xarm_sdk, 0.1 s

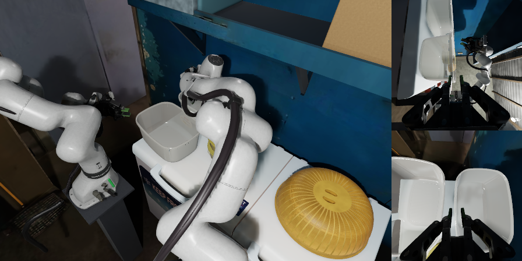R 574 244 220, 10 45 -89, 99 2 12, 28. L 303 487 162, 54 -84 0, -1 -1 100, 26. Camera -192 -465 1014, 53 48 -70, 68 -74 0
right.set_servo_cartesian([573.9, 244.2, 219.7, 172.3, -26.2, 94.8])
right.set_gripper_position(265)
left.set_servo_cartesian([303.4, 486.9, 162.1, 90.1, -0.9, 32.4])
left.set_gripper_position(246)

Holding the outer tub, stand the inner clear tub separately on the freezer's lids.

right.set_servo_cartesian([565.3, 233.1, 218.7, 172.9, -25.6, 94.6])
right.set_gripper_position(259)
left.set_servo_cartesian([296.7, 488.9, 162.7, 91.8, -0.1, 30.0])
left.set_gripper_position(242)
